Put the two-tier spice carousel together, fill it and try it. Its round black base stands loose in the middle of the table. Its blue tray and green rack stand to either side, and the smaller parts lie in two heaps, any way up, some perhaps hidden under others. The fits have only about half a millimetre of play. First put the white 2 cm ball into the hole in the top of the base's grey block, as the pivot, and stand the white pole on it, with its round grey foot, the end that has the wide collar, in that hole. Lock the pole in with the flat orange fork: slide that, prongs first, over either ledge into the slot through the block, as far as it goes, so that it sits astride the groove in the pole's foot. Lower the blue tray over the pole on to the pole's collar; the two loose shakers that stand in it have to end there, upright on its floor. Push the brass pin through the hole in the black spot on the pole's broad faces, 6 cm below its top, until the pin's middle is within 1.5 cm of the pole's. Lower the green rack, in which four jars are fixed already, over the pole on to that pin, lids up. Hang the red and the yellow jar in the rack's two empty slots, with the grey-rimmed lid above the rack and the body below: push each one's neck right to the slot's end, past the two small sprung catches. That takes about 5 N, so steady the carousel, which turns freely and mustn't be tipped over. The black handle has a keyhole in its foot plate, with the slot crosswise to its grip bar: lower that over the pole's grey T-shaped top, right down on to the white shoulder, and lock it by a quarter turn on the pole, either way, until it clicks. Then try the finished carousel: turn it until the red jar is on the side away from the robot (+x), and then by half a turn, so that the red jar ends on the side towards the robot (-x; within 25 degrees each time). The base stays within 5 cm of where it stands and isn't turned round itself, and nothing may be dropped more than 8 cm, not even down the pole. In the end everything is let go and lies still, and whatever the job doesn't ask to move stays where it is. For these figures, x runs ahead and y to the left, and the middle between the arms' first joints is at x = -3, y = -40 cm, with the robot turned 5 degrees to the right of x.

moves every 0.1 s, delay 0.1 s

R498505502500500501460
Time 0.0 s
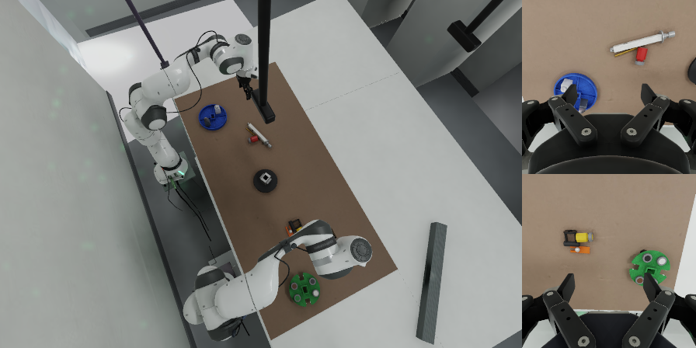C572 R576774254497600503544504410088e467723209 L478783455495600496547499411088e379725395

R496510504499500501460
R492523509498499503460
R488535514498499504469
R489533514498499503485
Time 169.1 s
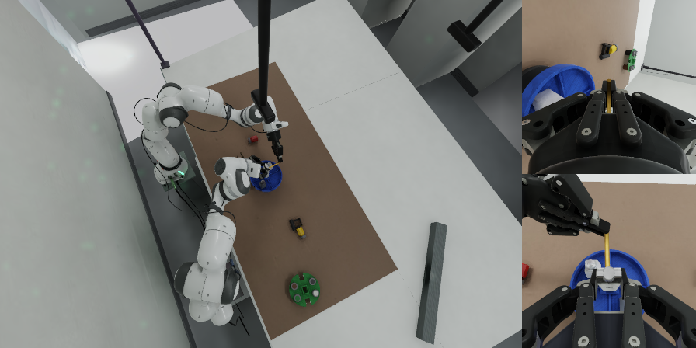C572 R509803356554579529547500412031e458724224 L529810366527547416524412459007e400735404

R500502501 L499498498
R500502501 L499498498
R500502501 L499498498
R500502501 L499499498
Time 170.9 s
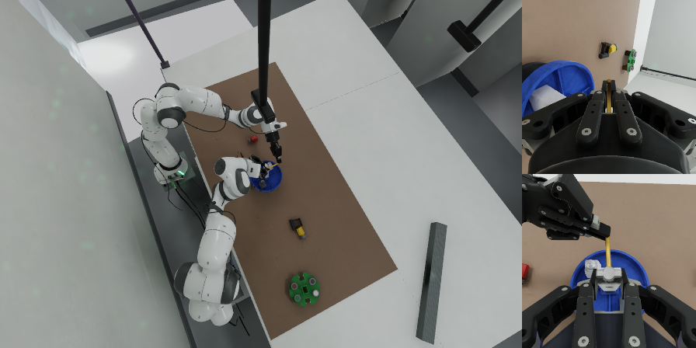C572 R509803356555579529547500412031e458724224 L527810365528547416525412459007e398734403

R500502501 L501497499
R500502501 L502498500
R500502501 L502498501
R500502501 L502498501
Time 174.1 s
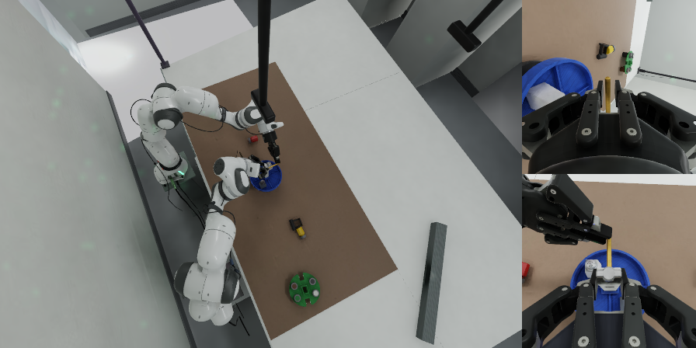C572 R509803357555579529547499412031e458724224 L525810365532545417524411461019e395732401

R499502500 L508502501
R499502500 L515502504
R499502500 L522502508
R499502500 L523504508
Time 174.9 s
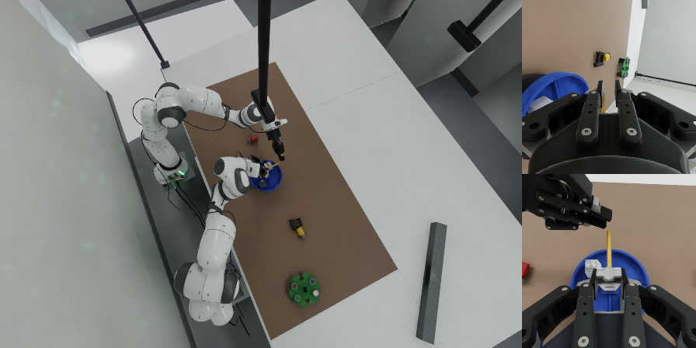C572 R509803357555579529547499412031e458724224 L532808368535543417522410463019e398734404

R499502500 L503510500502502503500
R499502500 L502509500502502503481
R499502500 L501509500502502503481
R499502500 L502508500502502502481
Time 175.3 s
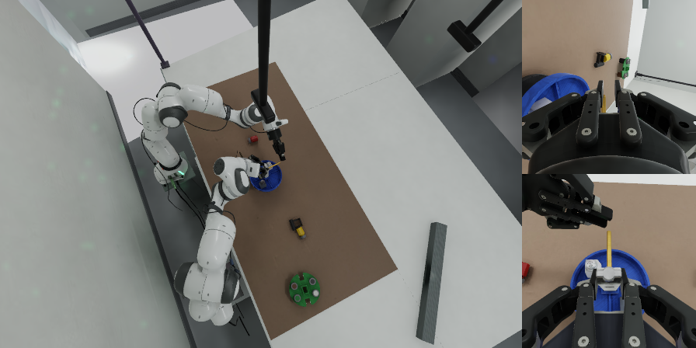C572 R509803357555579529547499412031e458724224 L532809368533544417524411462003e400735405

R499502500 L502506500
R499502500 L501503500
R499502500
R499502500
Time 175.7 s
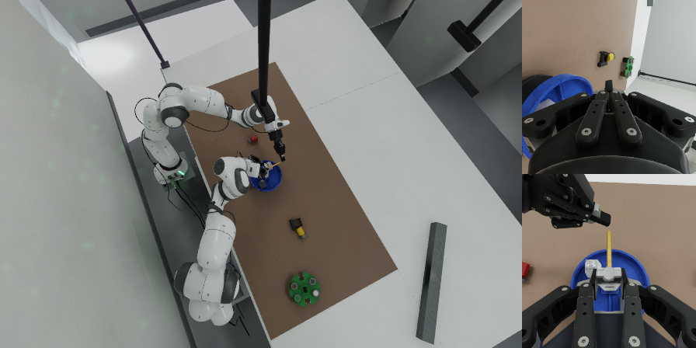C572 R509803357555579529547499412031e458724224 L533810368532546417524411461000e401736405

R499502500 L498499500
R499502500 L498499500
R499502500 L498499500
R499502500 L498499500
R499502500 L496499499
R499502500 L494499498
R499502500 L492499497
R499502500 L490499496
R499502500 L488499495
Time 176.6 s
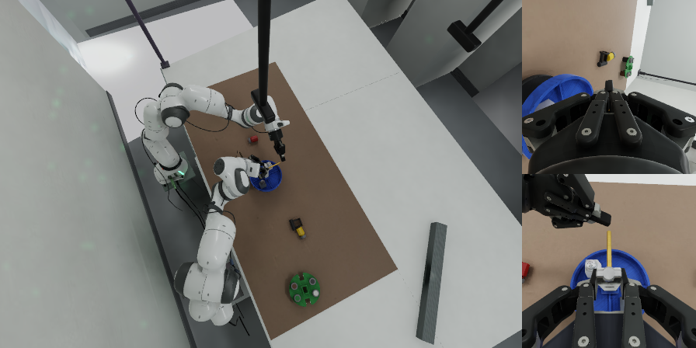C572 R509803357555579529547499412031e458724224 L533810368531545417524411461000e401736405

R499502500 L486500494
R499502500 L484500493
R499502500 L483499493
R499502500 L483498492
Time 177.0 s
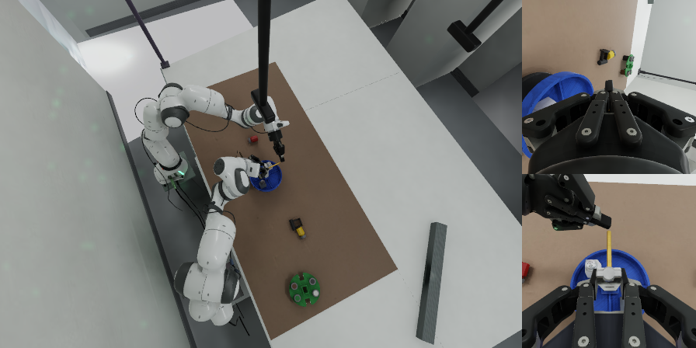C572 R509803357555579529547499412031e458724224 L531811367530546416524411460000e401736405

R499502500 L483497493
R499502500 L483497492
L482499491499499499500
L481500491
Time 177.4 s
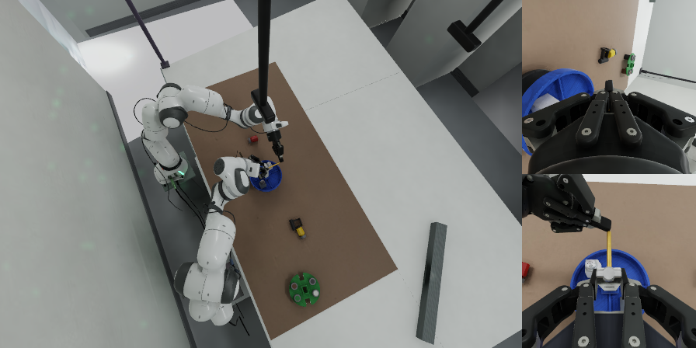C572 R508803357555579529547499412031e458724224 L530810367531547417524412459000e400735404

L480500490
L479501490
L478501490
L477502489
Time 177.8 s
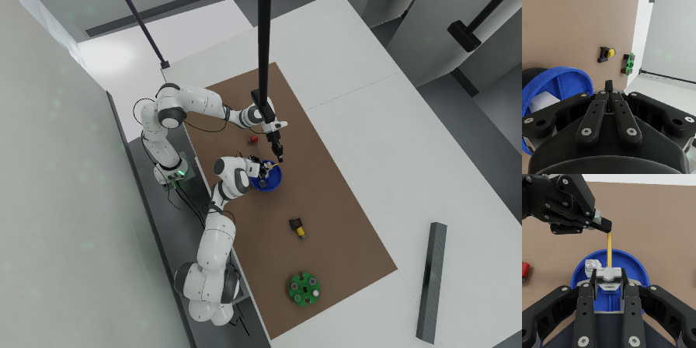C572 R508803357555579529547499412031e458724224 L529810366531546417525412460000e398734403

L476502488
L475503488
L474503487
L474503485
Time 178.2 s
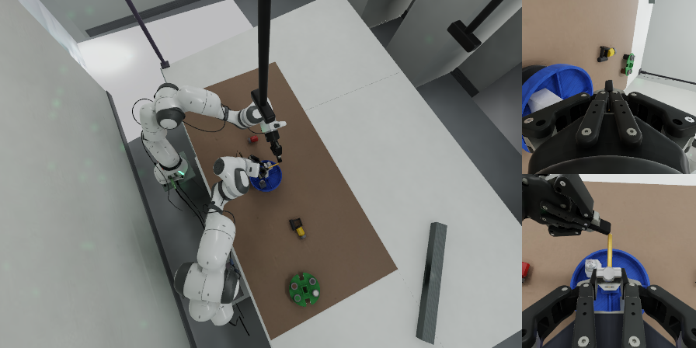C572 R508803357555579529547499412031e458724224 L528809366532547417525412460000e397733401

L474503484
L476503484
R499502501 L479502486
R498502501 L482502488
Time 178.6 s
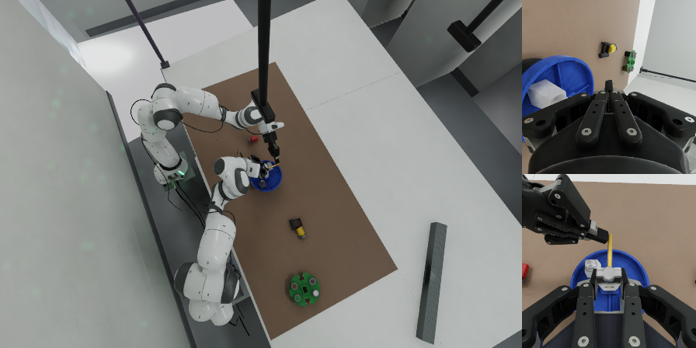C572 R509803356555579528547500411031e458724224 L524810364530547417526412459000e395731400

R498501501 L485502489498500498500
R498501501 L488501491498500497500
R498501501 L490501492498500497500
R498501501 L490501492498499497500
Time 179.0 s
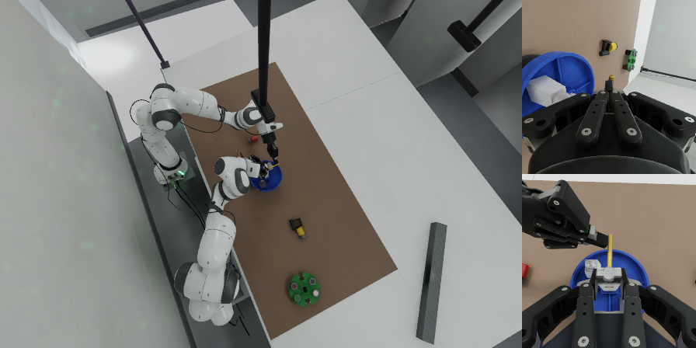C572 R509803356555579528546500411031e458724224 L523810364530547417526412459000e394731399

R497501501 L490501492498499497500
R497501501 L490501492498499497500
R497501501 L490501492
R497501501 L490501492
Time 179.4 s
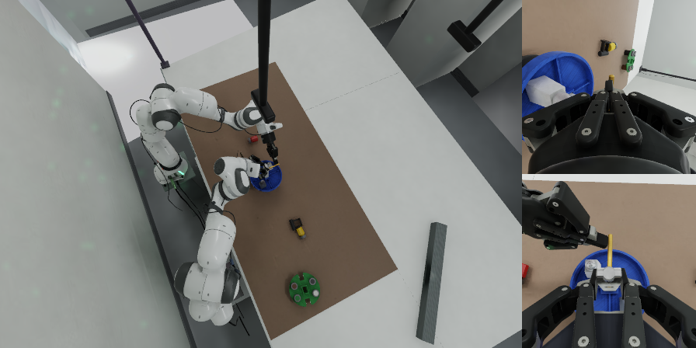C572 R509803356555579528546500411031e458724224 L523810364531546417525412460000e394730399

R497501502 L492501493
R497501502 L495500495
R497501502 L499500497
R497501502 L502500499
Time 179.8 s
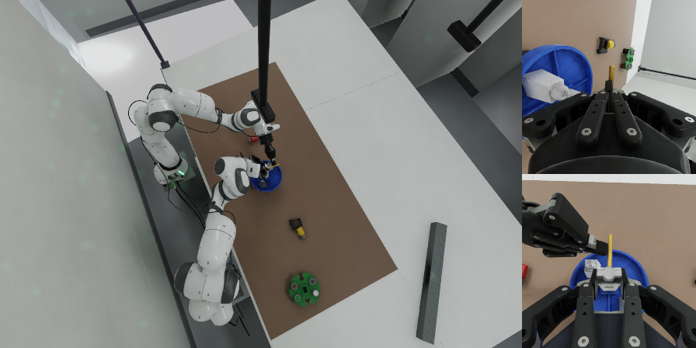C572 R509803356555579528546499411031e458724224 L520810362532545417524411461000e391729397

R497501502 L504500500
R497501502 L504501500
R497501502 L504501500
R498501502500500500490 L502500501
R499502501 L499499502
R499502501 L502499504
R499502501 L506499506
R499502501 L513499509
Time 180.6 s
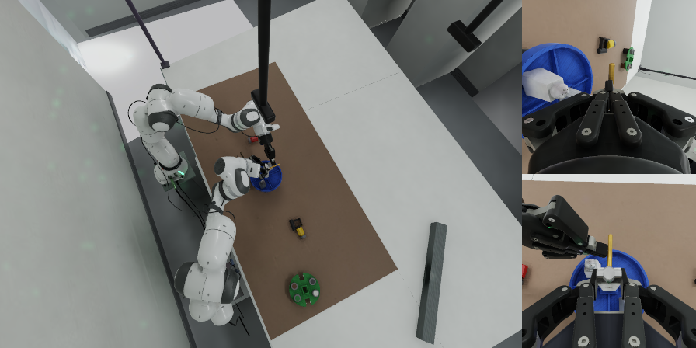C572 R509803356555579528546499411031e458724224 L520810362532545417524411461000e392729397

R499502501 L521498513
R499502501 L528498517
R499502501 L533499519
R499502501 L529501518
R499502501 L527504517
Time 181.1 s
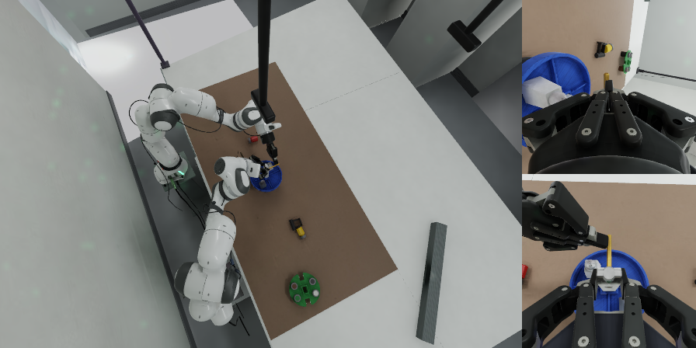C572 R509803356555579528546499411031e458724224 L525809364534544417522410462000e394731399

R498502501 L525504515501501503500
R498502501 L523504514502501503500
R498502501 L519503512502501503500
R498502501 L516504509502500503500
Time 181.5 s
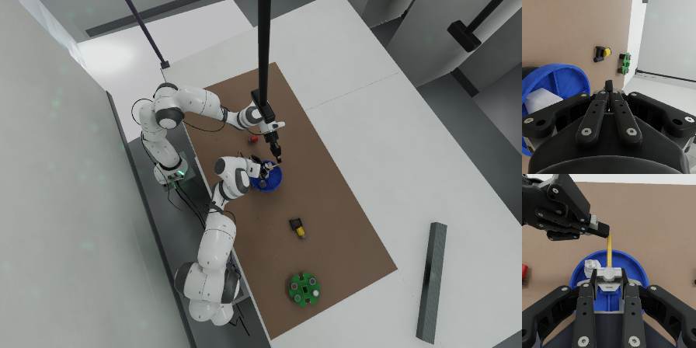C572 R509803356555579528546499411031e458724224 L529809365533543416521410462000e397733402

R498502501 L513506506502500503500
R498502501 L511507503503500503500
R498502501 L510507502503500503500
R498502501 L509508501502500504500
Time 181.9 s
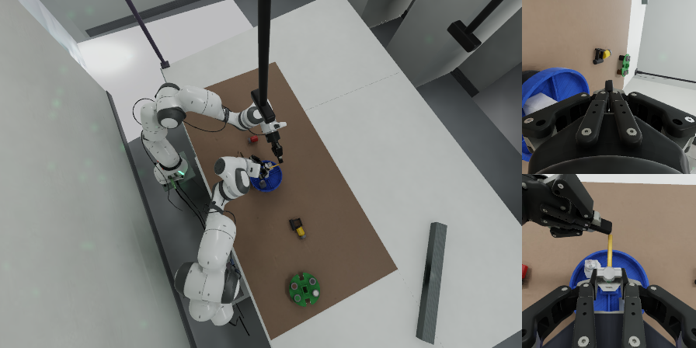C572 R509803356555579528546499411031e458724224 L530809365534543416521410462000e398734403

R498502501 L508507501502501504500
R498502501 L507507502501501504500
R498502501 L506506502501501504500
R498502501 L506506504501501504500
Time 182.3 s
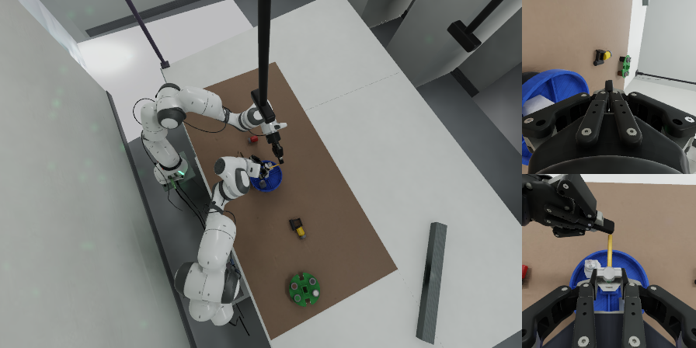C572 R509803356555579528546499411031e458724224 L531810364534543417522410462000e399734403

R498502501 L505505504502501503500
R499502501 L505505505502501503500
R499502501 L505505505501501503500
R499502501 L505503505
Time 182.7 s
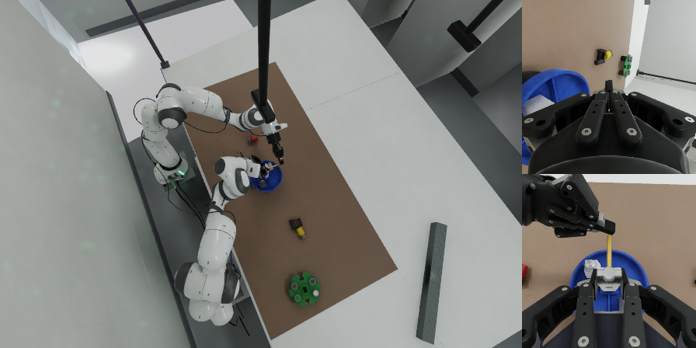C572 R509803356555579528546499411031e458724224 L531811364532545417523411461000e400735403

R499502501 L504501506
R498502501 L502500505
R498502501 L500498503
R498502501 L498498501
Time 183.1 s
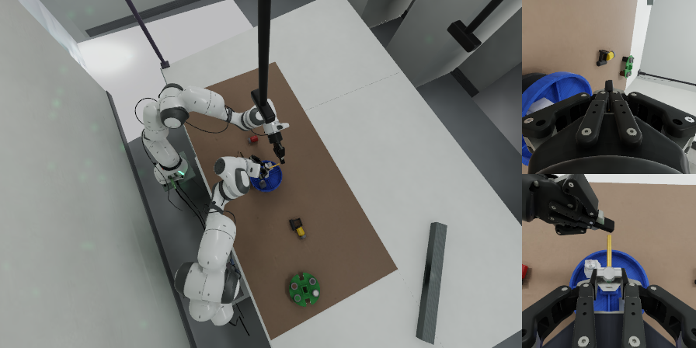C572 R509803356555579528546499411031e458724224 L533812365532545417524411461000e401736404

R498502501 L498498499
R498502501 L498499499
R498502501 L498499499
R498502501 L498499500
R498502501 L498499500
R498502501 L498499500
R498502501
R498502501
R498502501
R498502501
R498502501
R498502501
R498502501
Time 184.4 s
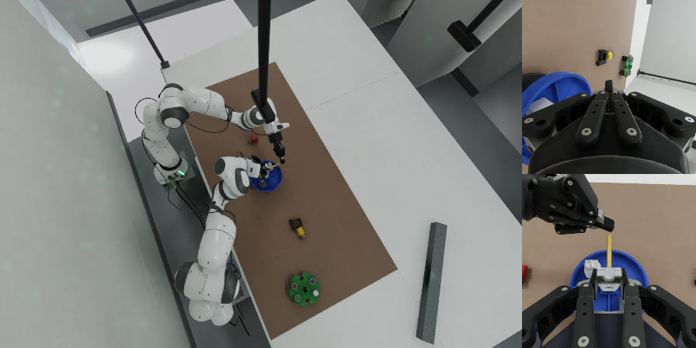C572 R509803356555579528546499411031e458724224 L533811365532545416524411461000e401736404

R498502501
R498502501 L498501500
R498502501 L498502500
R498502501 L498502500
R498502501
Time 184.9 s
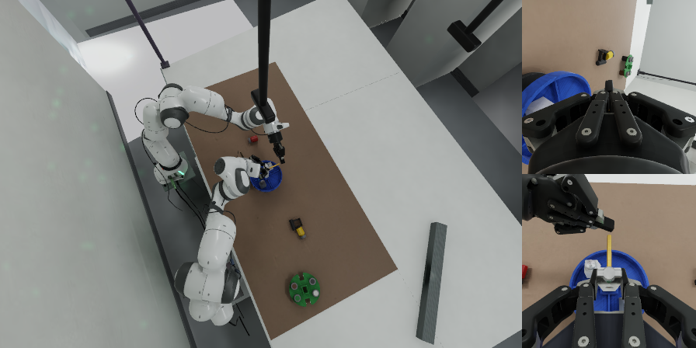C572 R509803356555578528546499411031e458724224 L532811365532545417524411461000e401735404

R498502501
R498502501
R498502501
R498502501
R498502501 L501502500
R498502501 L502505498
R498502501 L501504498
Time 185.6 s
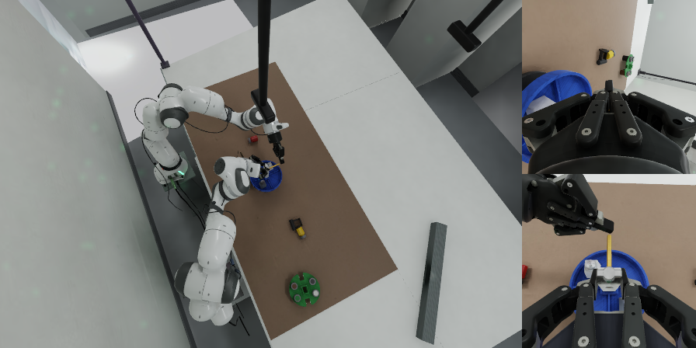C572 R509803356555578528546499411031e458724224 L532811365531545417525411461000e401735404

R498502501 L501504498
R498502501 L500502498
R498502501 L499501497
R498502501 L497501496
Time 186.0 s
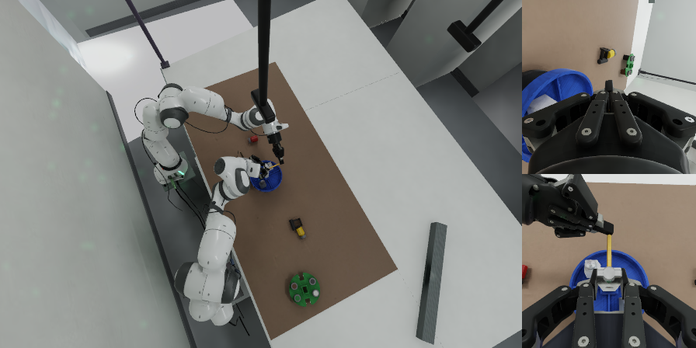C572 R509803356555578528546499411031e458724224 L531812364531546416525411461000e401735404

R498502501 L495500495
R498502501 L494500494
R498502501 L492499493
R499502500 L491500491
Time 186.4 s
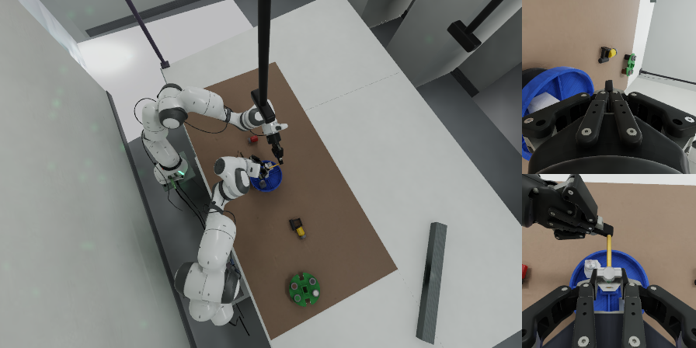C572 R509803356555578528546499411031e458724224 L530812364531546417526412460000e400734403

R499502500 L490500491
L489500490
L489500490
L488501489499502498500
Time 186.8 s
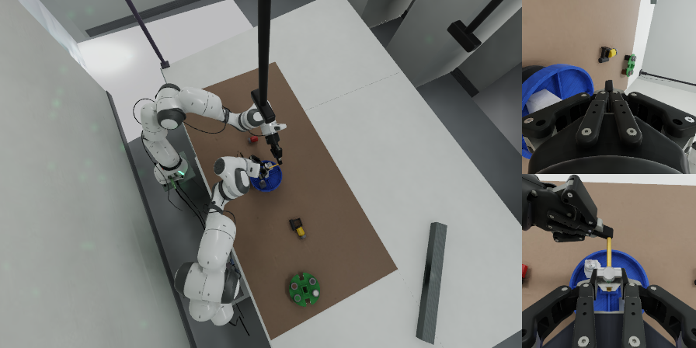C572 R509803356555578528546499411031e458724224 L529812364532547418526412460000e398733402

L488501489499502498500
L488501489499502498500
L487501488498502498500
L486501488498502498500
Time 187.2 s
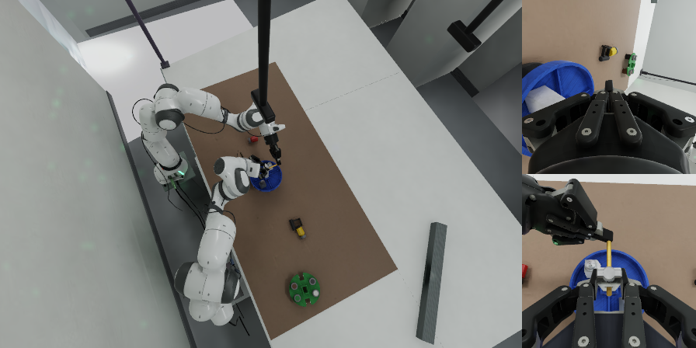C572 R509803356555578528546499411031e458724224 L527812363532547418526412460000e397732400

L486501488499502498500
L486501488499502498500
L485501487499502498500
L486501487498502498500
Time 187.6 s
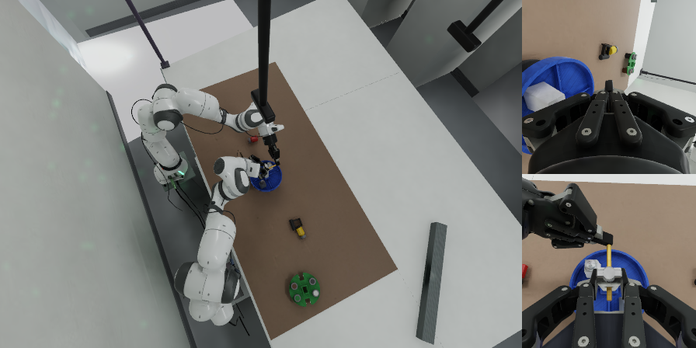C572 R509803356555578528546499411031e458724224 L525812362532547418526412460000e395731399

L488501488498502498500
L491501490498502498500
L497498493498501498500
L500496495498500497500
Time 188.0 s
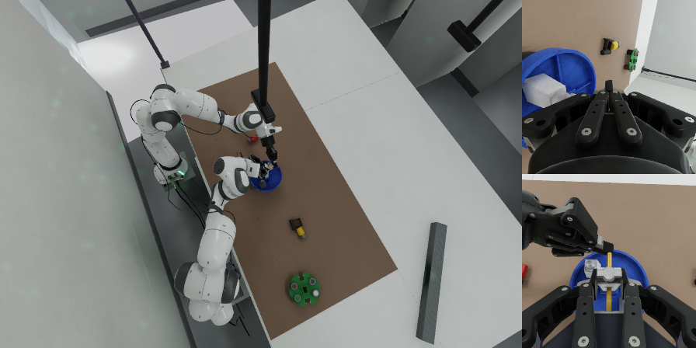C572 R509803356555578528546499411031e458724224 L522813360530548418526413459000e394731398

L502495496498500497500
L502495496498500497500
L502495497498500497500
L501496496
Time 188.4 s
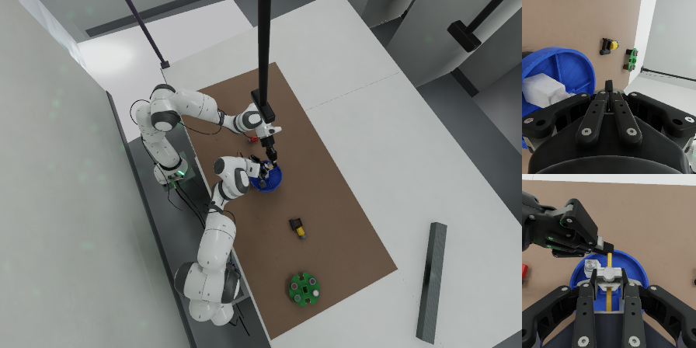C572 R509803356555578528546499411031e458724224 L522813360531546417525412460000e394730398

L501497496
L501498496
L500499499
L500501502
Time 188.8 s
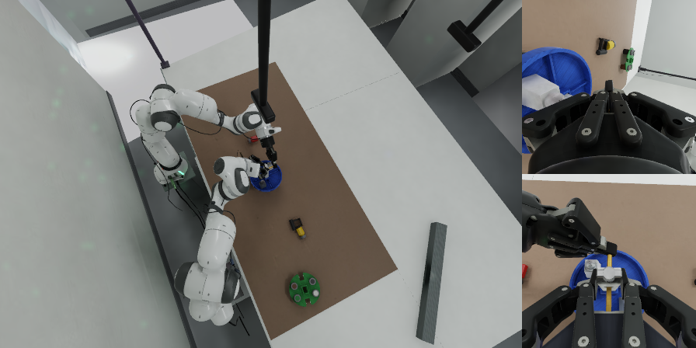C572 R509803356555578528546499411031e458724224 L522812359532545416524411461000e394730398

L501501504
L500502503
L500502503
L500501502
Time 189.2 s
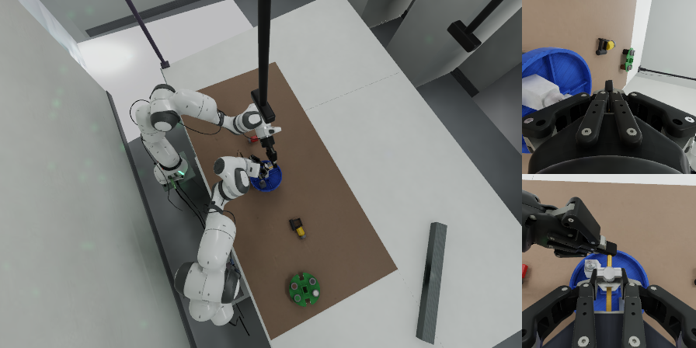C572 R509803356555578528546499411031e458724224 L522812359532545417524411461000e394730398

hold
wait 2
R500502500500501501514
R500502500500501501514
R500502500500501501514
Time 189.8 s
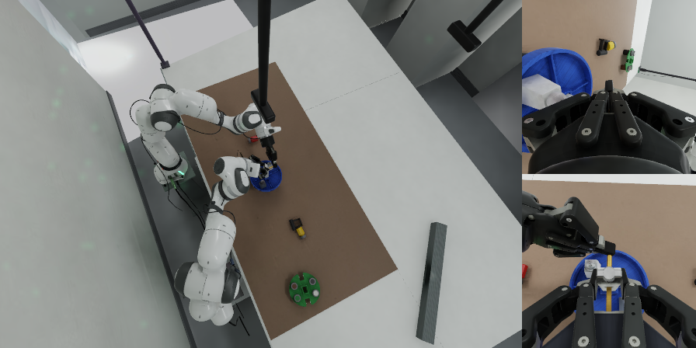C572 R509803356555578528546499411033e458724224 L522812359532545417524411461000e394730398

R500501500500500501510
R500497500
R501492500
R501490500
